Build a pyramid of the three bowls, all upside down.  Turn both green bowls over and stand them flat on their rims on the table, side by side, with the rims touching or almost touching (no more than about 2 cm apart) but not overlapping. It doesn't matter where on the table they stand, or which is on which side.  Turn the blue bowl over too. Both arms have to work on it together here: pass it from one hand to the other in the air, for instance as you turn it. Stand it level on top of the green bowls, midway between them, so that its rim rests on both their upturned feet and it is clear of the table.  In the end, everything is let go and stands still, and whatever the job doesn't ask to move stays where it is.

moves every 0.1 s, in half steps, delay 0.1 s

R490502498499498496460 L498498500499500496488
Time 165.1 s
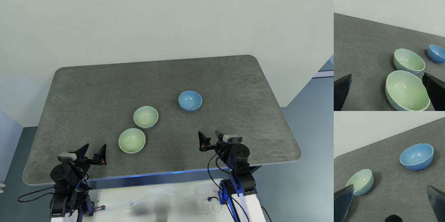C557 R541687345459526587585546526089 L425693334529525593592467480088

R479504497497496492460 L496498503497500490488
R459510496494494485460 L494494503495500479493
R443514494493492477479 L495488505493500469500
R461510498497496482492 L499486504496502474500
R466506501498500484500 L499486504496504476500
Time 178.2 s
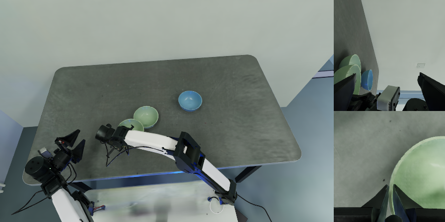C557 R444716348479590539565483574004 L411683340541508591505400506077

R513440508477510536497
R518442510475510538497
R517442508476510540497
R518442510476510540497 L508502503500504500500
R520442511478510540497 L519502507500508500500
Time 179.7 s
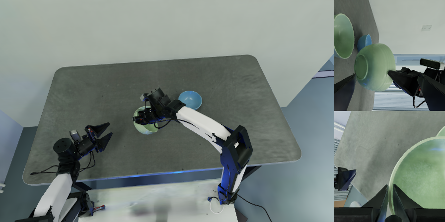C557 R465689358427567510564563544004 L440687350571509570507400506077

R522462509486504528497 L558498526502518500500
R526460512486504530497 L558498526502518500500
R528460510485504533497 L562500525502520500500
R521464507488502528497 L550502521502518500500
R520464509488502528497 L543500518504518499500
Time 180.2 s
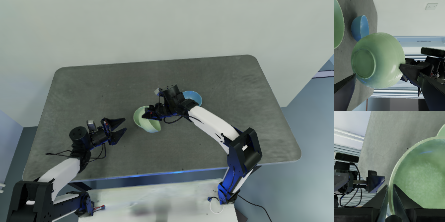C557 R472685362416553508553579531004 L455688356582509557508400505077

R519464507488502530497 L541500516504520499500
R521466507490504528497 L540500510502520500500
R510470501495500519497 L523500505502512500500
R508470499495500521497 L519500503502514500500
R512474500491500524497 L521500505502516500500
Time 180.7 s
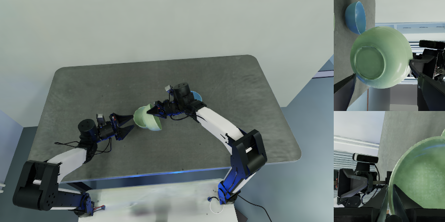C557 R477681364408539508540590519004 L462689359589508545508400503077

R513472504491502524497 L523500503502518502500
R510472502495500521497 L518502501500514502500
R508472499493500523497 L514504500500512500500
R508472499490502526497 L512504500498510500500
R508472501490502526497 L510502501500508500500
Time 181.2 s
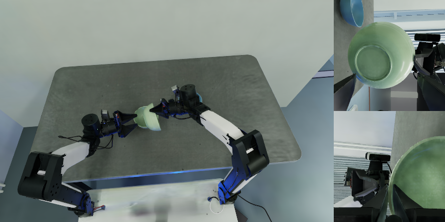C557 R480680366404526509527596508004 L466689360593508536508400502077

R504472497493500521497 L508502499
R499474494497500519497 L504504497
R499478494500498512497
R499480494503496508497
R499484492505496503497
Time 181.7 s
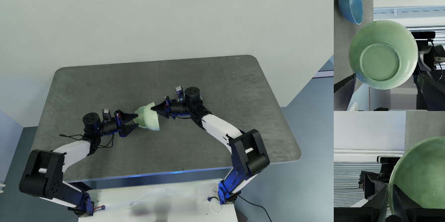C557 R481678367402518511518598502004 L467689360594508534508400502077

R499486492505496503497
R499486494505496503497
R499486494505496503497
R499488494
R500490498
R500494500
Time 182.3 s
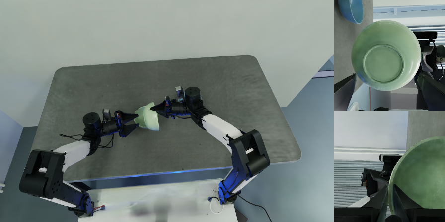C557 R481676366402516510517599503004 L467689360594508534508400502077

hold
hold
hold
L505502503500502498500
L509504507502504498500
L509502507
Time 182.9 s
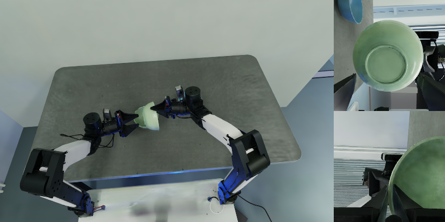C557 R481676366402516509517599504004 L468690361594508533508400501077

L509500507501508494500
L511502508501512490500
L509500507501512492500
L509498505501510494500
L511500504499508494500
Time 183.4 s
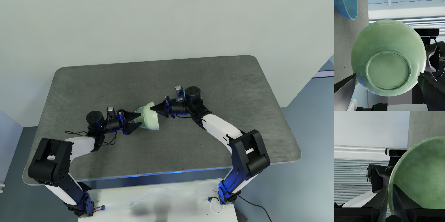C557 R481676366402516509517599504004 L470690363597502526503400498077

L511502504497504496500
L510498502
L511498504
L511502506
L509504507
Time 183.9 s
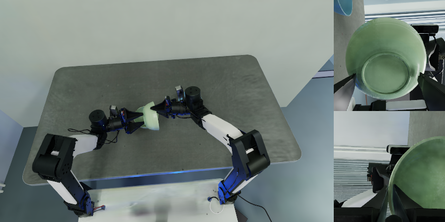C557 R481676366402516509517599504004 L473690363597501522501400498077

L509502507
L511502506
L513502504
R497500494 L500500500500500500500
R497500492 L500500500
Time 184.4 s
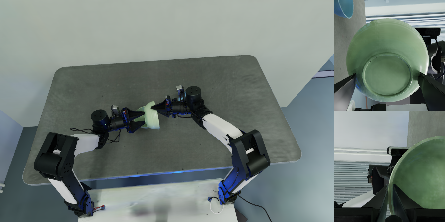C557 R481676367402516511517598504004 L474690364597501524502400498076

R497500492
R497500494
R497500494
R497500494 L502500500500500500469
R497500494 L500500500500498500469
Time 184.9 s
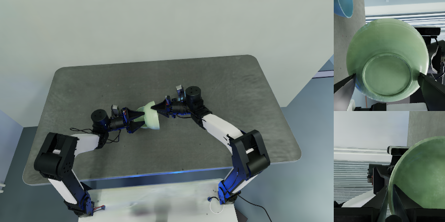C557 R481676367402516511517598504004 L474690364597501524502400498065

R497500494 L500502498500500500480
R497500492 L502504498498500500485
R497500492 L502504498498500500485
R497500492 L502504498498500500485
R497500492 L502504498
R497500492 L502504498
R497500494
R497500494 L502504498
R497500494498498500531 L502504498
R497500494498498500531 L502504498
R503502504500502500522
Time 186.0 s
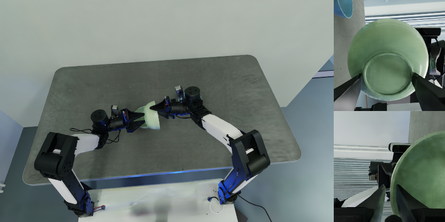C557 R479675363401515505515599504030 L474691364597501523501400498062

R511504519502510498500 L496500503
R509504517502508498500 L496500503
R505504509 L496500503
R503504504
R507502503 L494498501
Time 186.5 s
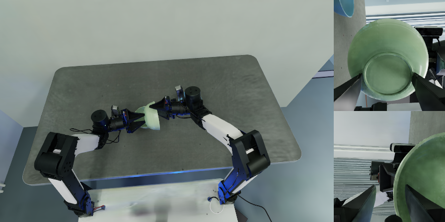C557 R480675366402516509516599504034 L474691364597501524502400498062

R510502502 L490500498
R525500502 L477502493501500504490
R536500501 L466502489501504510490
R534512499502498498500 L451508485499506522490
R523526495505496493500 L442516480499510533490
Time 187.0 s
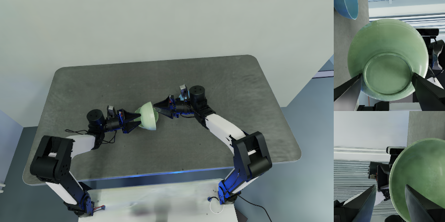C557 R486676367402516511517598504034 L468691364597506525506400499062

R503536492512492482500 L438522475498512539490
R488540490518488473500 L439530469496512541490
R478540491522488469500 L438530465496514541490
R477544493523488466500 L436528467498514543490
R475542496525490466500 L435528469498512543490
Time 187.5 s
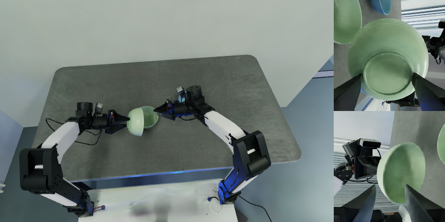C557 R484684366406534507534592519034 L451696360590539518540408499062

R475542496525490464500 L437526469496512543490
R475540496523490464500 L437524473496512541490
R475540496523490464500 L435524473496512541490
R475540496523490466500 L435526473496512541490
R473538498523488466500 L438524475496510539490
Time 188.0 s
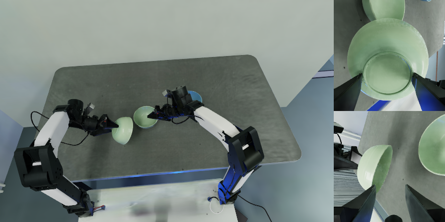C557 R478692364417555508553576537034 L437701355574566511567425497061

R474536500523490464500 L438526477498510539490
R476536500523490464500 L438526479498510541490
R476536500523490466500 L441526480496510541490
R476538500523490466500 L442526480496508541490
R476538500523490464500 L451528481496508539490
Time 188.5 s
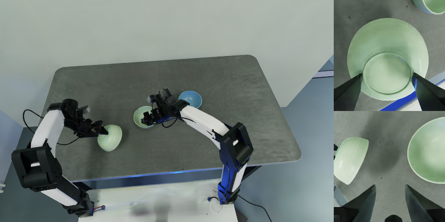C557 R471700364433573513566551555034 L422708351549587506587452492061

R476536502523490464500 L457528484498508541490
R478536503523490464500 L468528489498510541490
R481534505523492466500 L475524492498508539490
R490524503515494478500 L485514494498504525490
R492520503515494478500 L489512496498502525490
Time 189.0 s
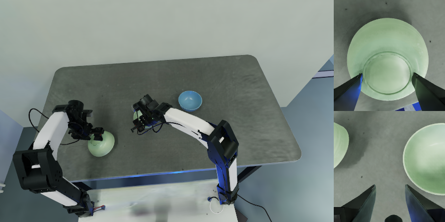C557 R465707364452585522570522568034 L414715349519598501597481485061

R491518505515494476500 L493512497498502527490
R492520503513494478500 L495510497497502523490
R496520503513496478500 L495506497498500516490
R497516507515496478500 L497504496498500510490
R496516503515494478500 L499504496499500508490
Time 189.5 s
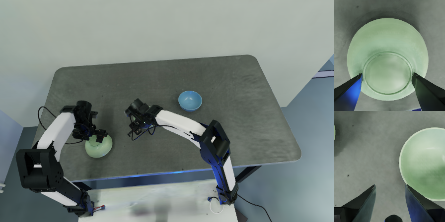C557 R463710365465589531569502573034 L412717348503600500598498482061

R499516504516492473500
R501516506520492469500
R501514504515494476500
R503510504510496482500
R505506505505500491500
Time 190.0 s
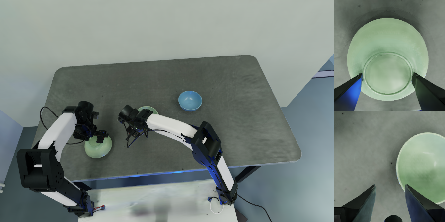C557 R462713365479589540562480576034 L412718348500600501598500482061

R504504501
R502506500
R500506498
R500506500
R500504500
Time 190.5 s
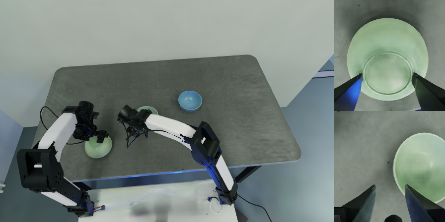C557 R463713366482589542561477576034 L412718348500600500598500482061

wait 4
L500506500
L500512500
L500512500
L498514502504500499490
L498516500
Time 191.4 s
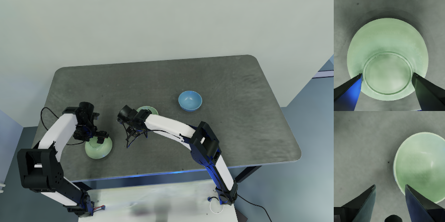C557 R463713366482589542561477576034 L412719348500600500598500482061

L498512502
L499512504
L498514502
L498518500
L498518502
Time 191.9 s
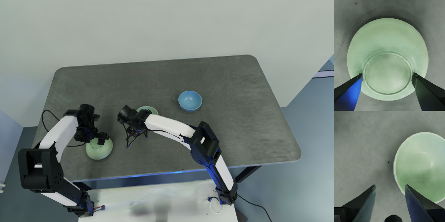C557 R463713366482589542561477576034 L412722347500600501598500482061

L500518502
L500516502
L498516502
L500500500
hold
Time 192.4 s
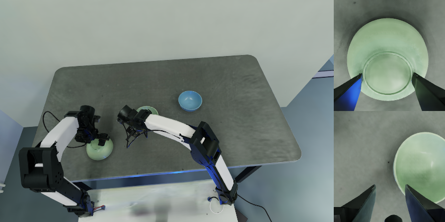C557 R463713366482589542561477576034 L412724347500600502598500483061

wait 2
R501506506 L500502500500500500515
R502510512 L500502500500500500515
R498530525 L500498500500500500511
R493548533 L500492500
R489556532 L504480499499500496500
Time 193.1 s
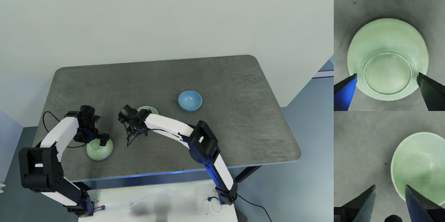C557 R463717369483589542562476575034 L412724348500600502598500482074

R486552526500500502500 L506470501499498492500
R487540518500500502488 L514462502499496482500
R488532516500500502488 L520458501500494474500
R490518512500500502471 L526458500500496470500
R491512507500500502477 L533460501499496468500
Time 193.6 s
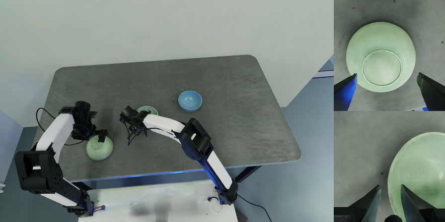C557 R461728375484589542562476574010 L415715349513599503598488486074

R494506503500498502491 L537462503499496466500
R496502503 L539464504501494465500
R498498500 L541466506501494465500
R498494498 L542466508499494466500
R500480498497500505497 L544466508499494466500
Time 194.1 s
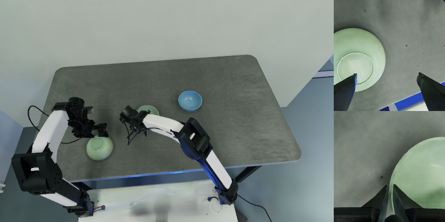C557 R461729375484589543562476574004 L422707350535594504593466489074

R502466498495502509497 L544470508499494466500
R504450497489504520497 L546472509501494464500
R504442497482508529497 L546472511501492465500
R509444495477510536497 L546472513501492465500
R512450488475510536497 L548474513501494465500
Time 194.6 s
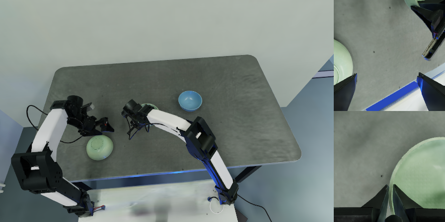C557 R462720375474590536566490574004 L432701352557582506582444494074

R510450488477510536497 L550476513501494464500
R506446489477510538497 L548476513501494465500
R511446490477508538497 L549478515501494465500
R513448490477508538497 L549478515501494465500
R513448490477508538497 L549478515503492465500
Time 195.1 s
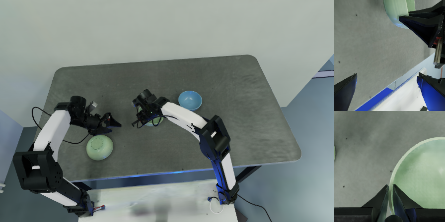C557 R467710373453586523572522566004 L443697354575566509566425498074

R512446488477510538497 L549478515503492465500
R512444486477508538497 L549478519503494465500
R514444488478508540497 L549478519503494465500
R514446488478508540497 L549480519503494465500
R516444487478508540497 L549480519503494465500
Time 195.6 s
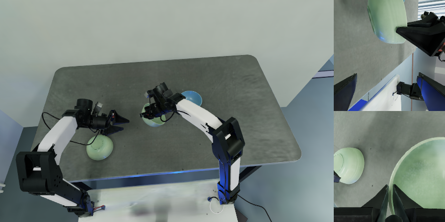C557 R472699372433573513568552552004 L454694357588545514545411501074

R516442487478508540497 L545480520505494465500
R516440485478506540497 L543480520505494465500
R516442485480506539497 L537480519505494465500
R518442485479506537497 L531480518505494465500
R508458489488504526497 L518484512505496477500
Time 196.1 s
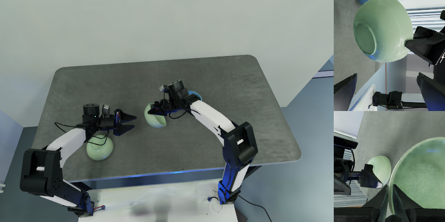C557 R478688369415553508552579532004 L464693361596519521519402504074

R506460489488502526497 L513482508505498479500
R508462489486504528497 L511488506505498477500
R508460489488502526497 L511492504503498479500
R505462491490502526497 L507486503506498487500
R504466489489502524497 L504488501505498491500
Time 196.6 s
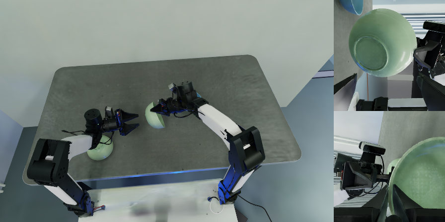C557 R480683368409540507540589521004 L467692362597506523505400503074

R504468489489502524497 L502494502503498493500
R503470492495502519497
R501472490491502522497
R500472488488504526497
R501472490490502526497
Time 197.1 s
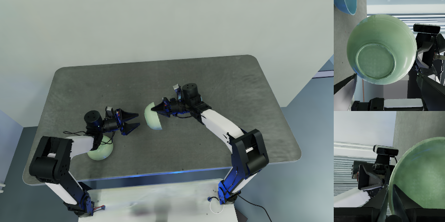C557 R481679367404527509528596510004 L468690362597502523501400502074

R497472492495500521497
R495476493498500516497
R497484492499498510497
R499488492501498506497
R499490492
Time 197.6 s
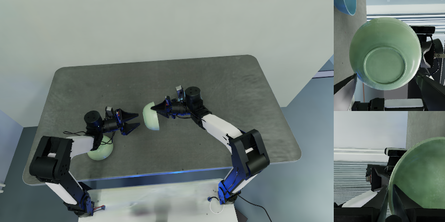C557 R481677367402517511517599503004 L467690362597502523501400502074

R499492492
R499490492
R499492494
R499496496
hold
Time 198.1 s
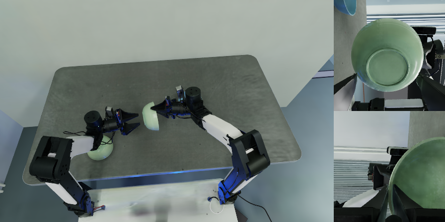C557 R481676366402516510516599504004 L467690362597501523501400502074

hold
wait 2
L506500501
L513500504
L513500504
L513498504
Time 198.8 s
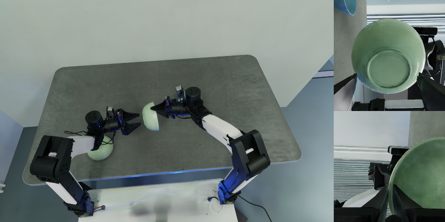C557 R481676366402515510516599504004 L469691362597502523501400502074

L515498504
L513500504
L511500504
L511498504
L513496504
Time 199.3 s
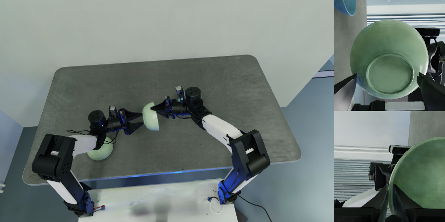C557 R481676366402515510516599504004 L472691363597502523501400501074

L513498504
L513500504
L513500504
L515498504
R497498496 L500500500
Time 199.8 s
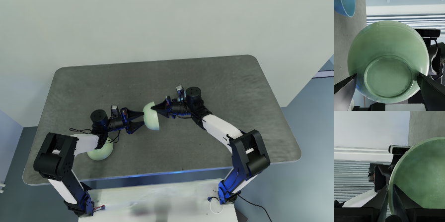C557 R481676367402516511516599504004 L473691365597502524501400501074

R497498492 L500500500500500500500
R497498492
R497498494
R497498494
R497500494 L502500500500500500471
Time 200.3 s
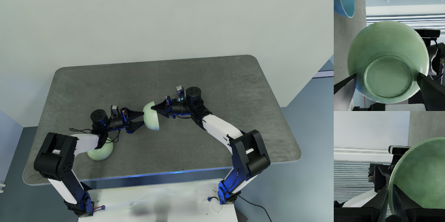C557 R481676367402516511516599504004 L473691364597501524501400501074

R499500496 L500500500500500500471
R497498494 L502500500498500500481
R497498494 L504500499498500500485
R497498494 L502500500498500500485
R497498494 L502500500500500500485
R497498494
R497498494
R497498494
R497498494
R497498494500496500531
R497498494500496500531
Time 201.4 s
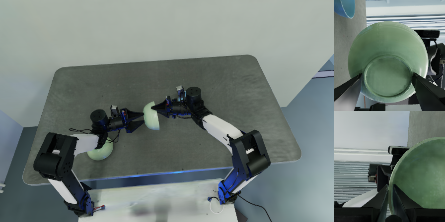C557 R480676365402515509516599504012 L473691364597502525501400501061

R503500504502502500522
R509506521502510498500
R507506517502510498500
R504506512500506498500
R503504506
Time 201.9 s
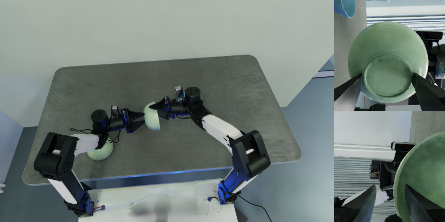C557 R480675365401515508515599505034 L474691364597502525502400501061

R509502505 L496500499
R515500504 L494500499
R531500506 L487502492499502504490
R545500505 L482502487499504510490
R552506511501498496500 L474510477499508522490
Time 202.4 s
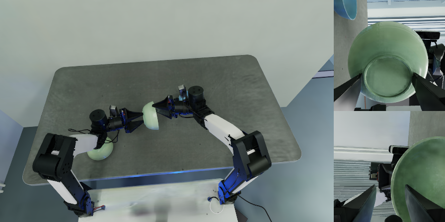C557 R485675367402515510516599505034 L471691364597503526503400501061

R548512513502496490500 L470518474499510533490
R545518518507496479500 L467526468498512539490
R543524520511496468500 L468530464496512543490
R539534520512496460500 L470532460496512543490
R538542523512498458500 L470532462496512543490
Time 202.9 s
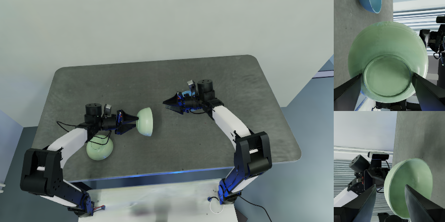C557 R496678373405529511530595511034 L464694360593530520530405501061

R536546523514498458500 L468532462498512543490
R534546525514498458500 L468530464498512543490
R530546528514498456500 L470528464498510543490
R529546530514500456500 L473528466498510543490
R527548530514500458500 L475528465498512543490
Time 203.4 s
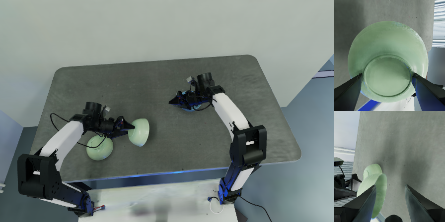C557 R504687380420557516560578521034 L457701353579560513561421499061

R523546531514498458500 L473530468498512541490
R521546531514498458500 L473530470496510541490
R521546531514500458500 L476530471496510541490
R519548532514500458500 L478530473498510543490
R517548534514500458500 L478532475498510543490
